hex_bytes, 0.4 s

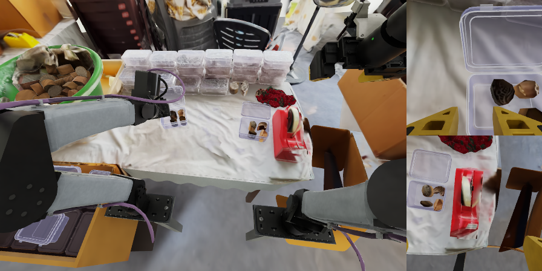R 305 246 330, 6 90 43, 99 -1 -11, 93. L -200 440 448, -13 68 72, 99 1 17, 24. Camera 550, -5 82 58, 100 6 0

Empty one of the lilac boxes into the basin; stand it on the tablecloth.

8008008008008008000007367BC9967F97FA805BF8
